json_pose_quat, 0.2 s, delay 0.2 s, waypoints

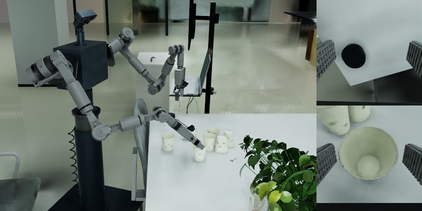R 616 -9 88, 51 50 -70, 71 -71 0, 78. L 379 429 170, -1 0 -100, -3 -100 0, 81. Camera 980 -1613 899, -32 88 -34, 94 34 0
{"right": {"position": [0.616, -0.009, 0.088], "rotation": [0.147, -0.851, -0.354, -0.358], "gripper": 0.078}, "left": {"position": [0.379, 0.429, 0.170], "rotation": [0.000, 1.000, -0.013, -0.005], "gripper": 0.081}}

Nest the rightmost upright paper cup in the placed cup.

{"right": {"position": [0.626, 0.001, 0.076], "rotation": [0.148, -0.850, -0.358, -0.358], "gripper": 0.074}, "left": {"position": [0.378, 0.430, 0.169]}}
